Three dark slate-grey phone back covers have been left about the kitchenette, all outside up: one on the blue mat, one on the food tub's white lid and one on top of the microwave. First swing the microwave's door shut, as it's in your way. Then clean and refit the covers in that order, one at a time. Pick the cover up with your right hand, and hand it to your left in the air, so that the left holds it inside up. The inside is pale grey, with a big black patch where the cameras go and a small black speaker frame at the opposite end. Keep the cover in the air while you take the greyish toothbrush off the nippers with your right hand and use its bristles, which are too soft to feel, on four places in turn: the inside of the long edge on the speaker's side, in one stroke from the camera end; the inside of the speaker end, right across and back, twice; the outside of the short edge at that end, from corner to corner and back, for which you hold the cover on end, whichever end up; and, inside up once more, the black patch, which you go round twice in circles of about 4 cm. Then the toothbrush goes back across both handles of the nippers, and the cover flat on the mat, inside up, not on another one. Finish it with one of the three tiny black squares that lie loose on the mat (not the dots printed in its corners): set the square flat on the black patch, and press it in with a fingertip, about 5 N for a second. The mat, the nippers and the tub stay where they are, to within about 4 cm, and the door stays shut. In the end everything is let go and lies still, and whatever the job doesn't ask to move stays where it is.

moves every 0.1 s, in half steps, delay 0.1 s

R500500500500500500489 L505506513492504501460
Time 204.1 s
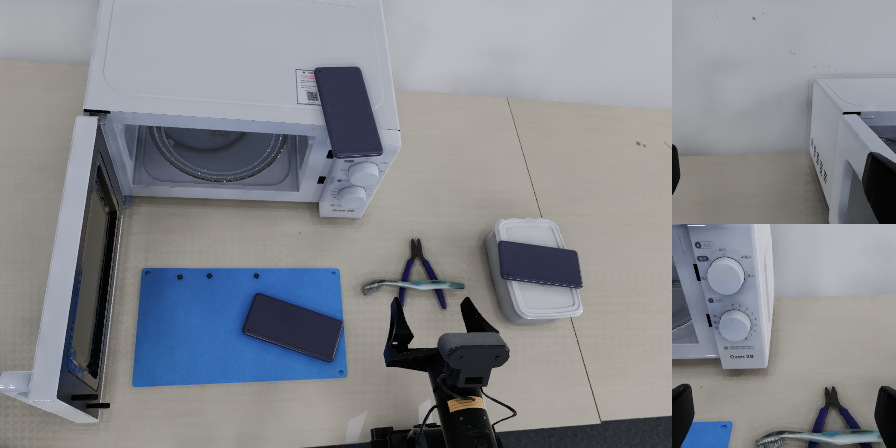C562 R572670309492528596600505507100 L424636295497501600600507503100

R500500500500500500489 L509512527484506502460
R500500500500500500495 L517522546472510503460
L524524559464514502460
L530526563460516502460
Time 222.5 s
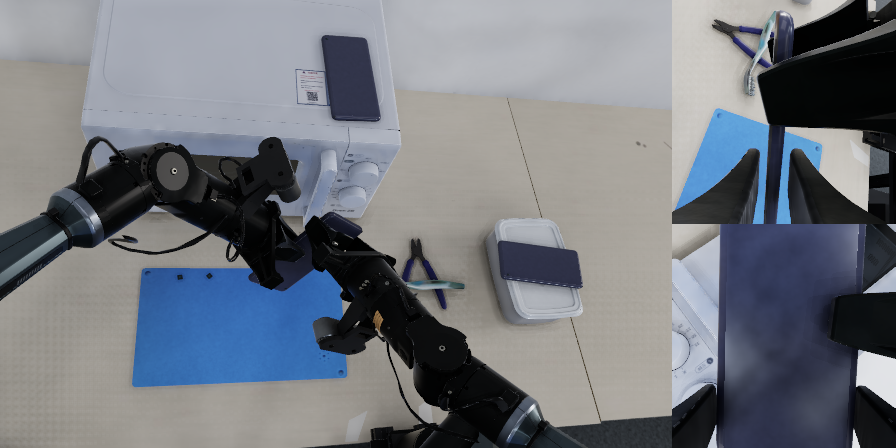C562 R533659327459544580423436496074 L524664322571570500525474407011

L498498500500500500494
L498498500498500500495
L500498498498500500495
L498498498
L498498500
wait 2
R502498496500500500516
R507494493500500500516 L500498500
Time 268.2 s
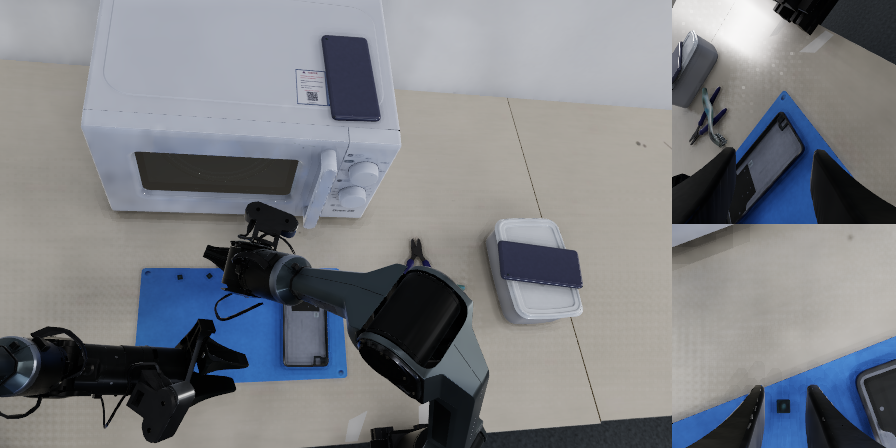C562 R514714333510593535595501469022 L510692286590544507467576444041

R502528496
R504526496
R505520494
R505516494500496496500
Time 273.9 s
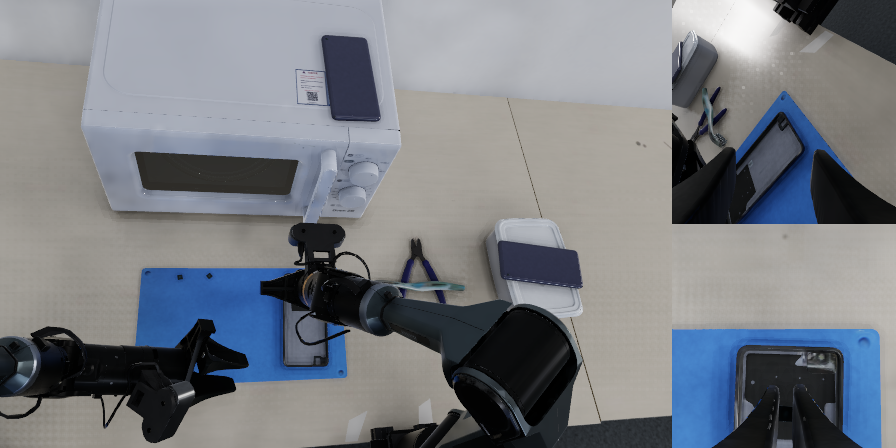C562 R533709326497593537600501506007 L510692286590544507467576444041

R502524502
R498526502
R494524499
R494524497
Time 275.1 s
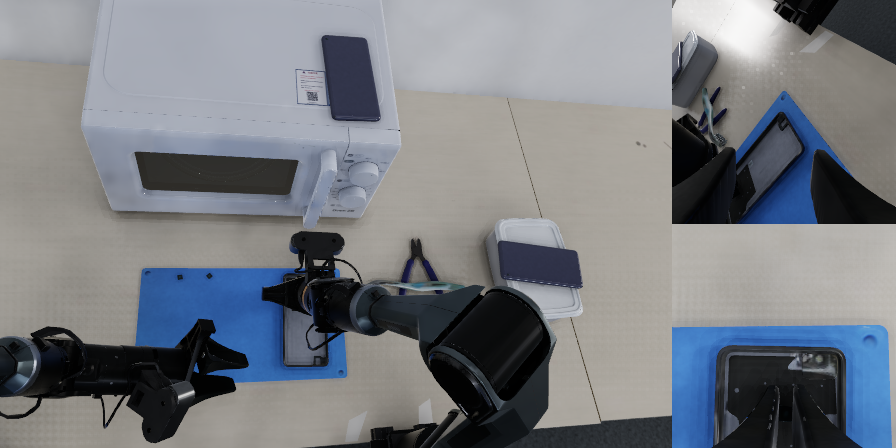C562 R535716326498592538600500505007 L510692286590544507467576444041

R496508498
R496508498
R496504498
hold
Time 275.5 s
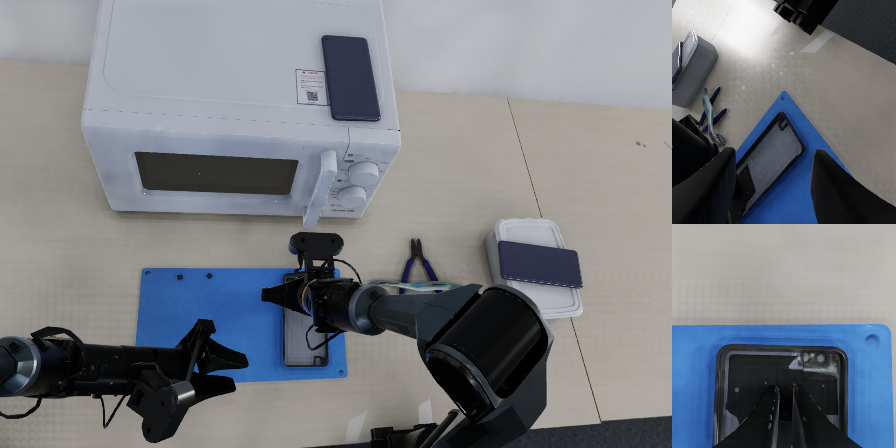C562 R534717326498593538600500505007 L510692286590544507467576444041

hold
hold
hold
R500494500500502500514
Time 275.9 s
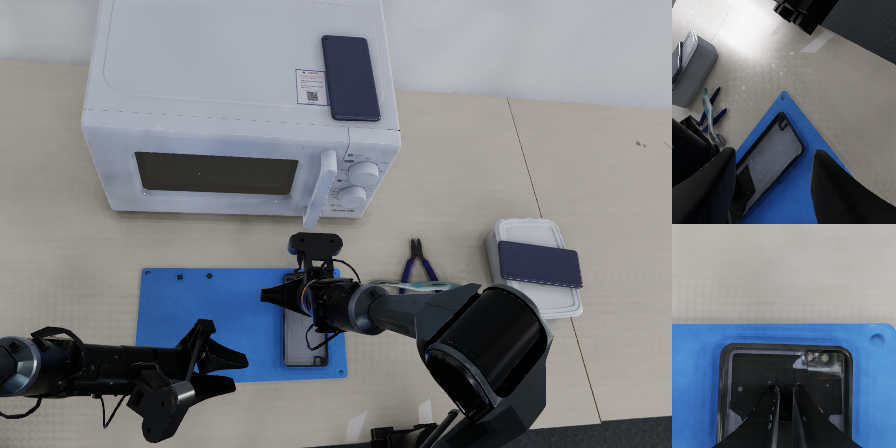C562 R534717325497593537600501506007 L510692286590544507467576444041

R500486500500502500509
R504482500500500498500
R506478503502502496500
R514482505503502492500
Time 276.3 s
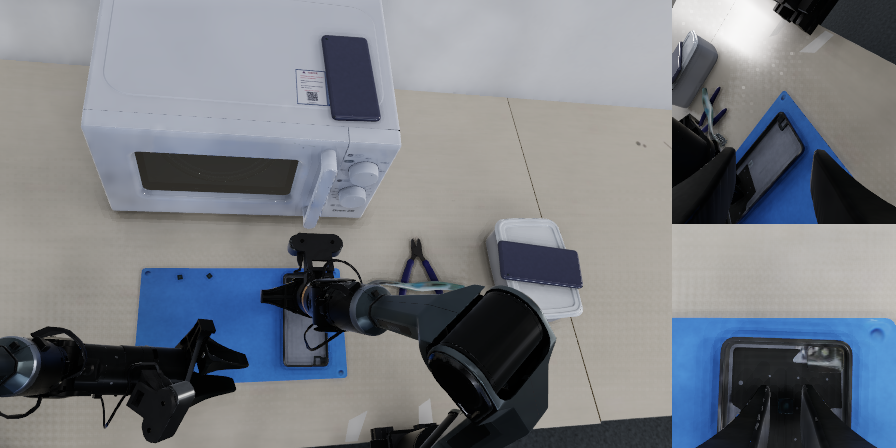C562 R534716325497593536600501506016 L510692286590544507467576444041

R517486508503502490500
R511494507503500492500
R505498509505500494500
R508510501500502496500
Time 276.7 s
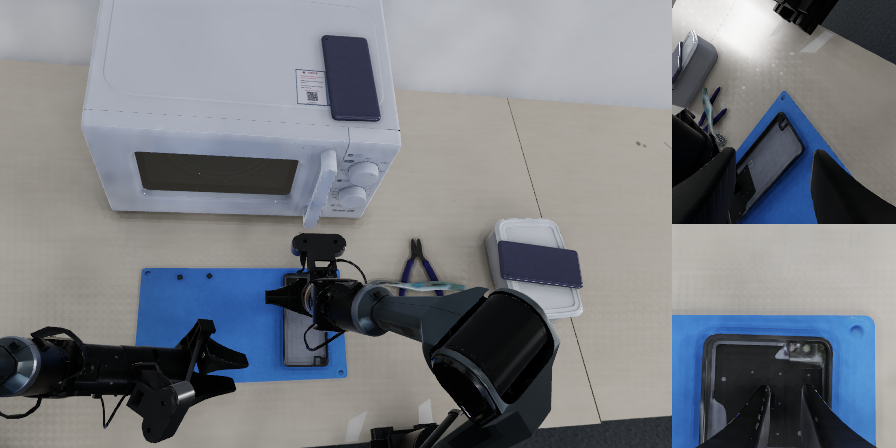C562 R537716324501593536600497506016 L510692286590544507467576444041

R513524491497502494500
R511520491497500494500
R507514493
R507512491
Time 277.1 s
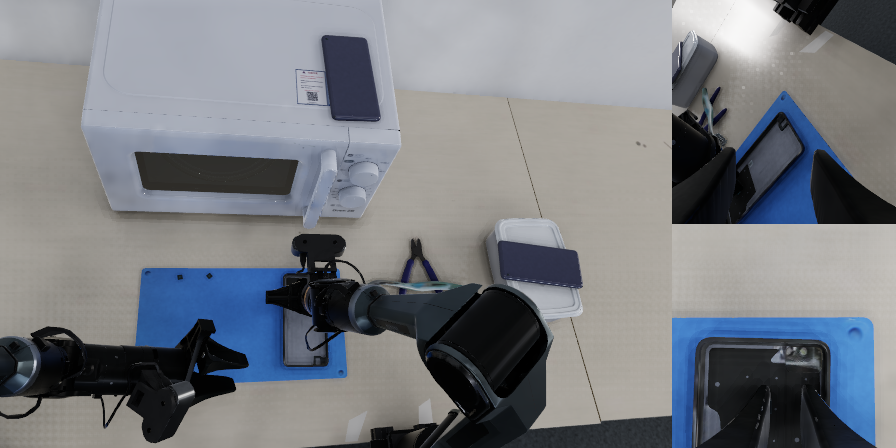C562 R537717325502593537600496505016 L510692286590544507467576444041

R509512491
R509512491
R509512491
R507512491
R507512491
R509512491
R509512491
R509512491
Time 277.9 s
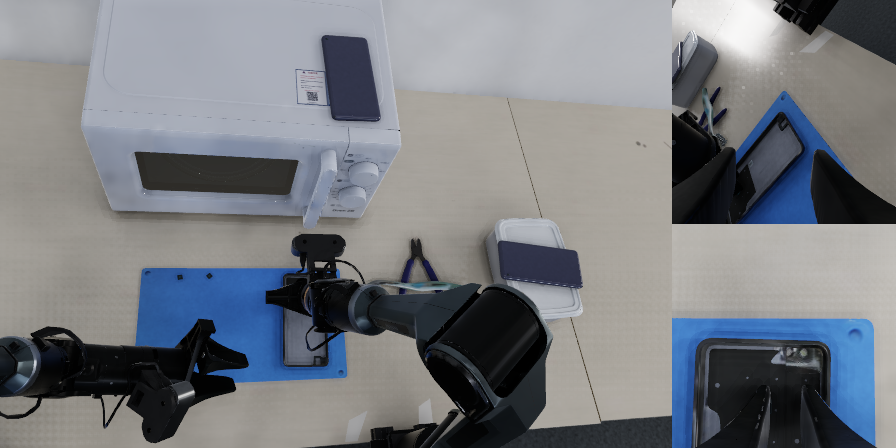C562 R537717325502593537600495505016 L510692286590544507467576444041

R507512491
R505484490498500496500
R501458492502502498500
R499436488
R493420485504502502500
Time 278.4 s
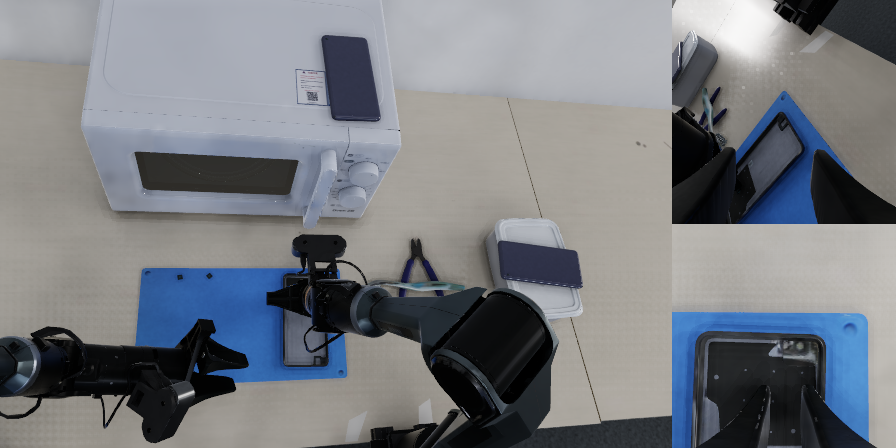C562 R538715324503593536600494505016 L510692286590544507467576444041

R493440491
R492462499
R491478505
R491482507
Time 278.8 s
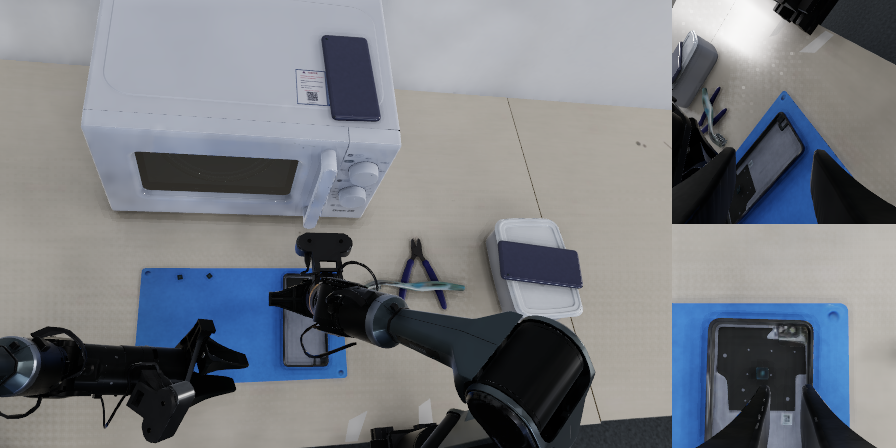C562 R538708321504593536600494505016 L510692286590544507467576444041

R491482509
R491482509
R491486507
R496492504
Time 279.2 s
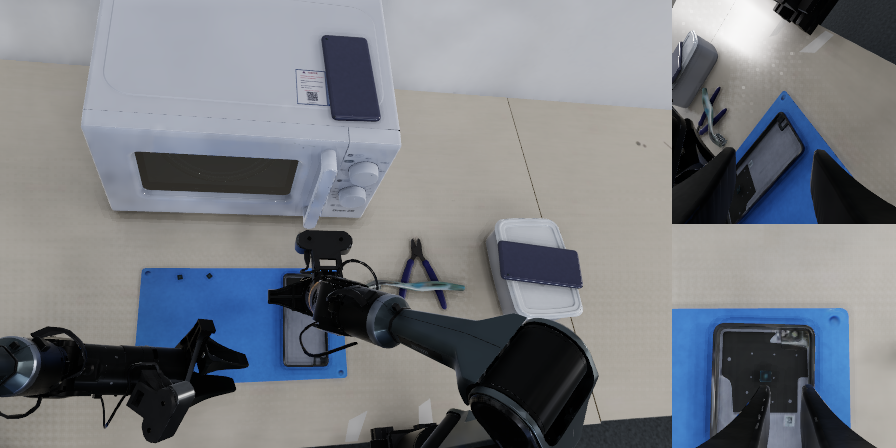C562 R537707322503593537600495505016 L510692286590544507467576444041

R498496502
hold
hold
hold
R514496505500508500540
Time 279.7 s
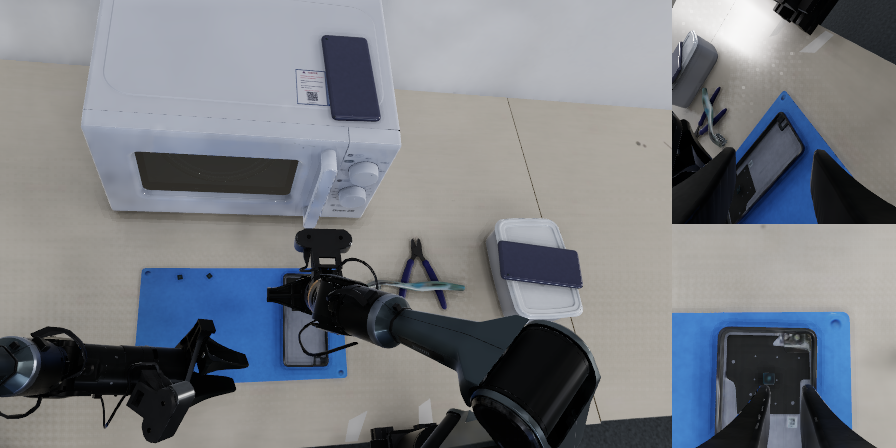C562 R537706322503593537600495504016 L510692286590544507467576444041

R529492509500516500540
R549488513500528500540
R567486517500536498538
R579484518500542498525
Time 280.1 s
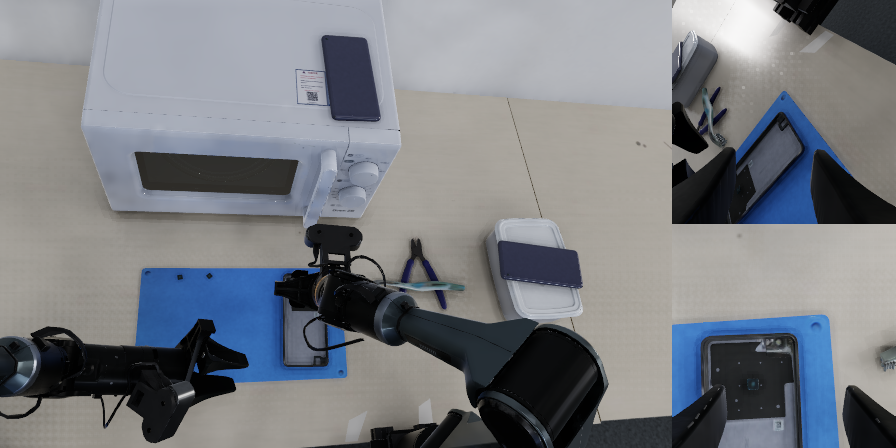C562 R541704324506593537600495496072 L510692286590544507467576444041

R583482518500546498509
R583482518500548500500
R583482518500550500500
R583480518500550500500
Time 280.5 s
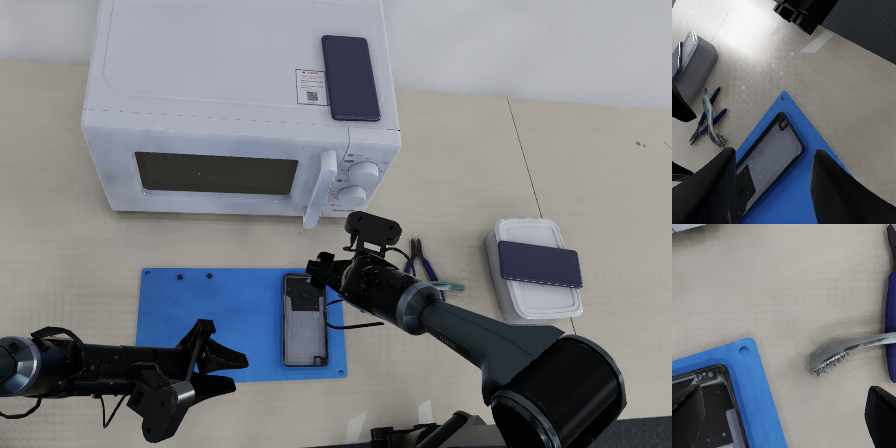C562 R554701327516592535596494472089 L510692286590544507467576444041

R583480516502548498500
R583480516502548498500
R583480516502548500500
R583478516502548500500
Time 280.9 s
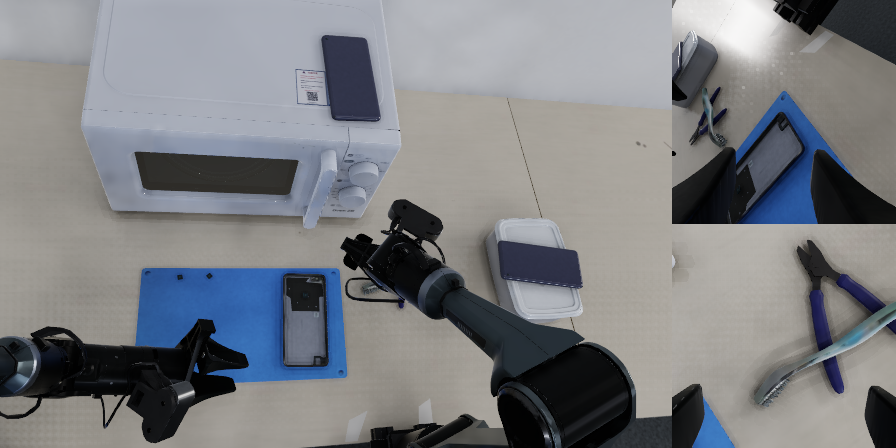C562 R567698330525592530585494448089 L510692286590544507467576444041

R581478516502548500500
R581480514502548500500
R581482512502548500500
R583486511500548498500
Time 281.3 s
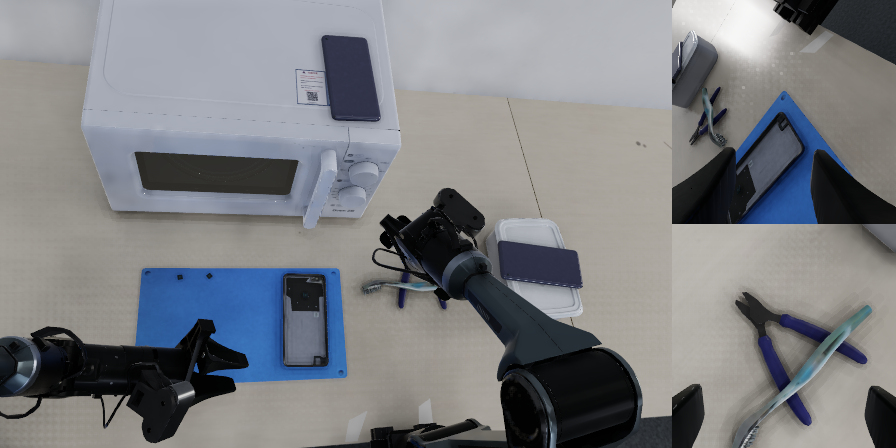C562 R580693334532591525569495427089 L510692286590544507467576444041

R583486511500546498500
R583486511500546500500
R584486509500546500500
R582488508502546500500
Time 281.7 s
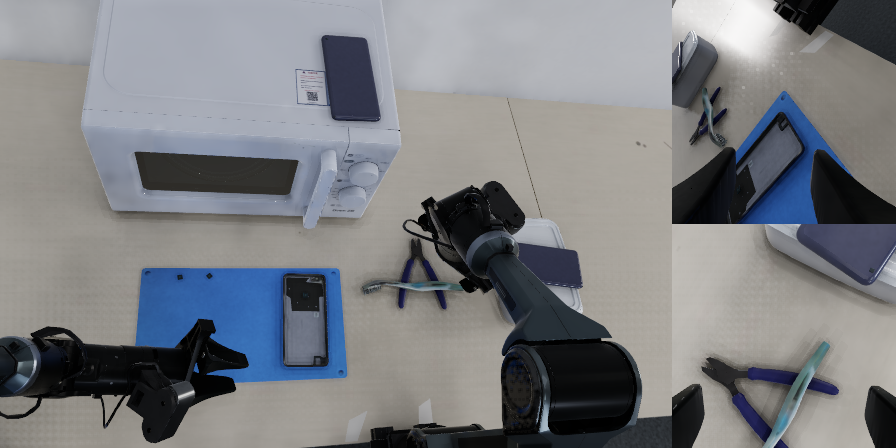C562 R594689336538591517548496412089 L510692286590544507467576444041

R582488508502546500500
R582486508502546500500
R576488506502544500500
R554494501500532500500
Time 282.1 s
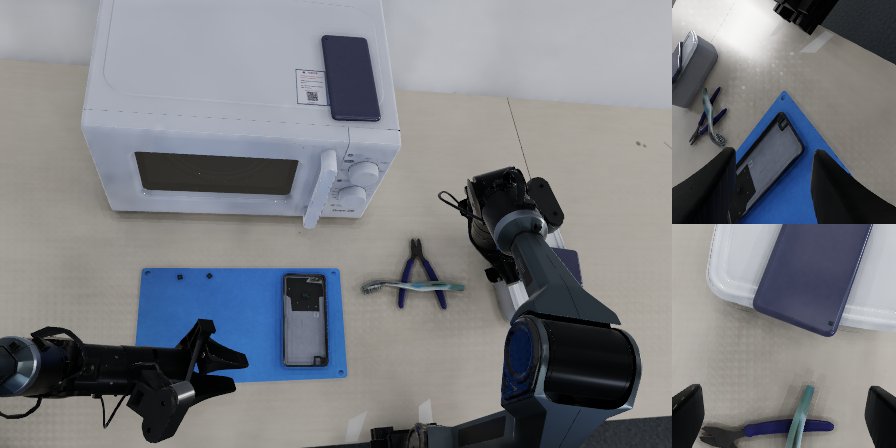C562 R607686339541591510525499403089 L510692286590544507467576444041

R546498501500528502500
R542500500500524502500
R540500500500524502500
R534500499500520500500
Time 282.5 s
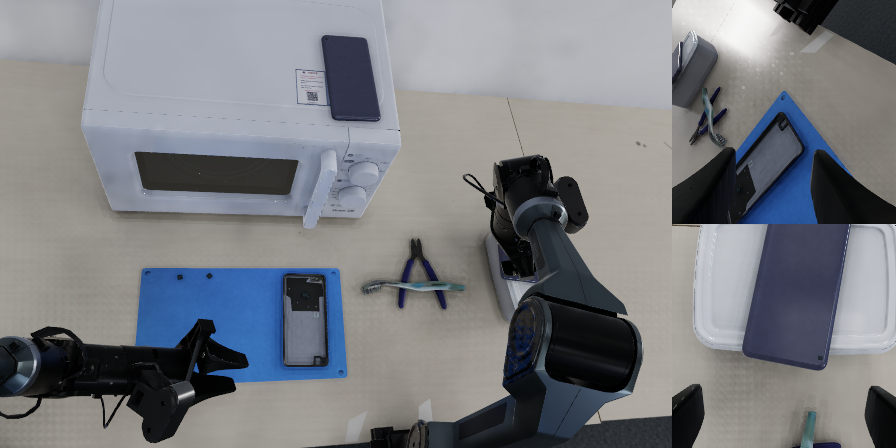C562 R614684340542591505511500401089 L510692286590544507467576444041

R526502499500516500500
R522504498500514500500
R522504496498514500500
R522504496498514500500
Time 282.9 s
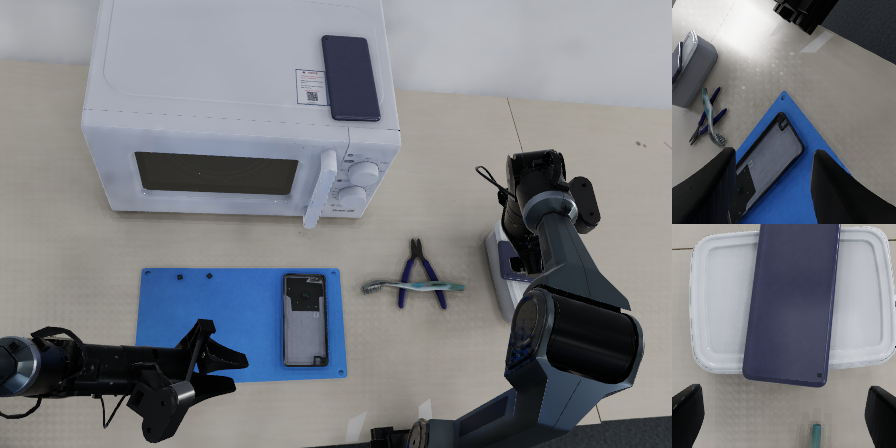C562 R618683340542591502504501400089 L510692286590544507467576444041

R522504496498514500500
R522504498500512500500
R516506498500510502500
R510506497500508502500
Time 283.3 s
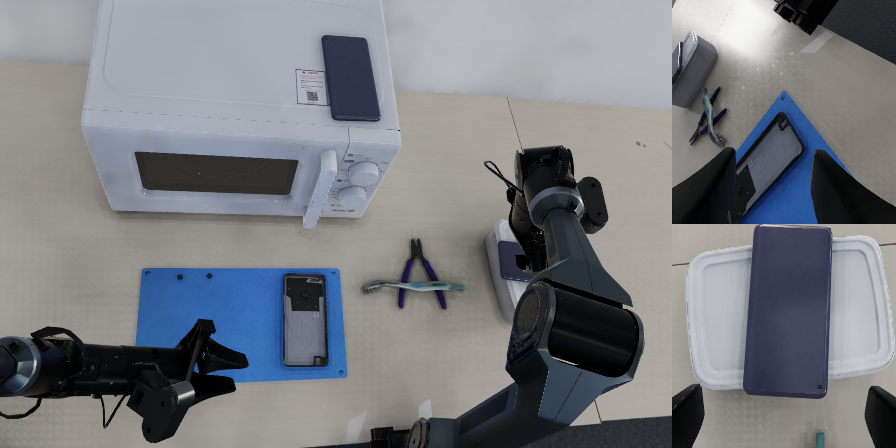C562 R621682341542591500498501400089 L510692286590544507467576444041

R506508497
R506508497
R506508497
R507508495
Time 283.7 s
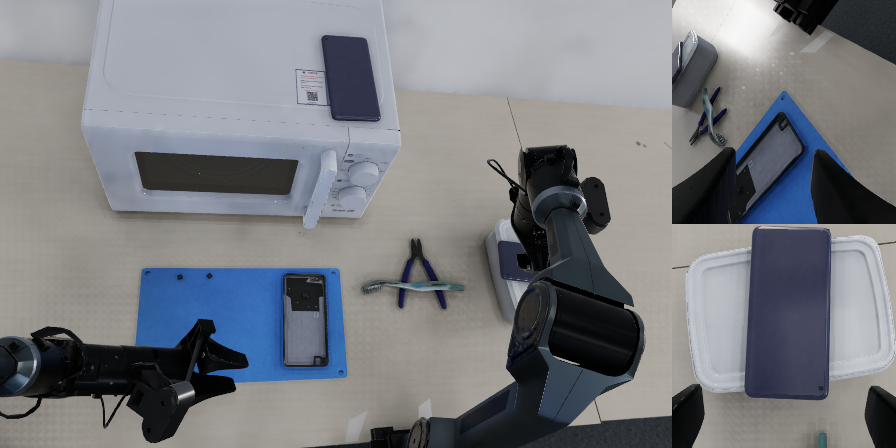C562 R621682341542591500497502400089 L510692286590544507467576444041

R504508496
R502504498
hold
hold
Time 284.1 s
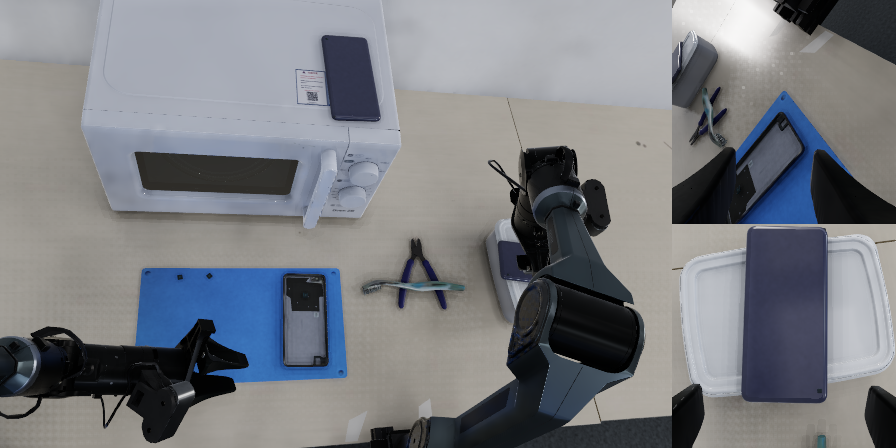C562 R622683340542591499495501400089 L510692286590544507467576444041

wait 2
R504516498
R508530499498500498500
R512550501
R514558503
R514554503
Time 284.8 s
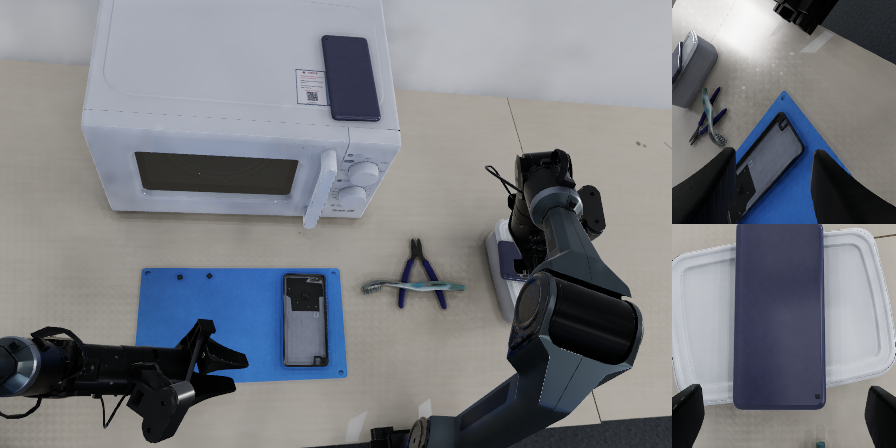C562 R623688340541591497493499400089 L510692286590544507467576444041

R514544503
R512536503
R510532503
R506526503
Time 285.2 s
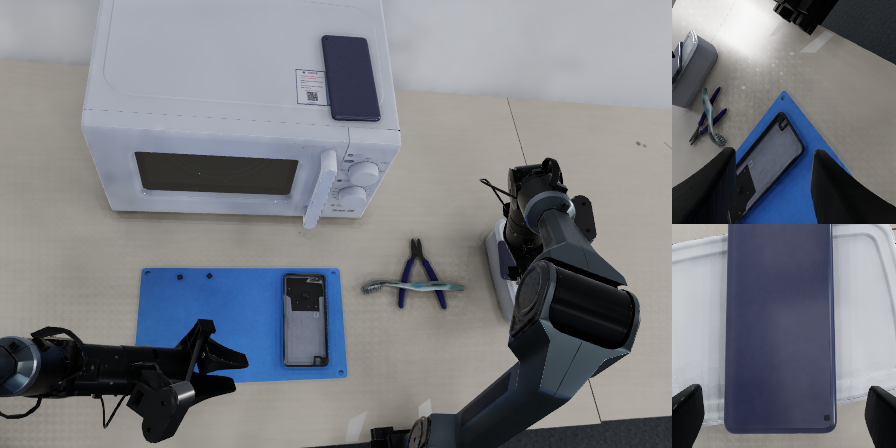C562 R625695340542591496493499400089 L510692286590544507467576444041

R506524503
R504516502
R504516500
R504518500
